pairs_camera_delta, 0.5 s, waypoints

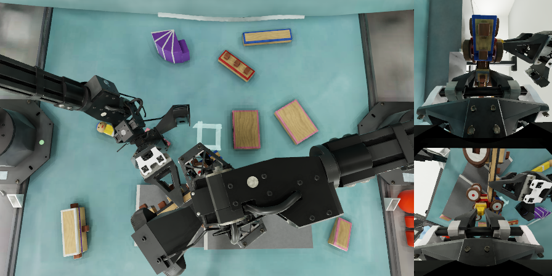R 22 93 473, 1 18 98, -60 -79 15, 20. L -56 114 529, 57 81 -14, 4 -20 -98, 31. Camera 668, 1 -21 -98

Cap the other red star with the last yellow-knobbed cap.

R: position x=-2 y=+4 z=+5 rotation rx=-1.0 ry=+0.7 rz=-0.6 grip=-20 | L: position x=+1 y=-1 z=+0 rotation rx=+0.0 ry=-0.3 rz=+0.4 grip=-31
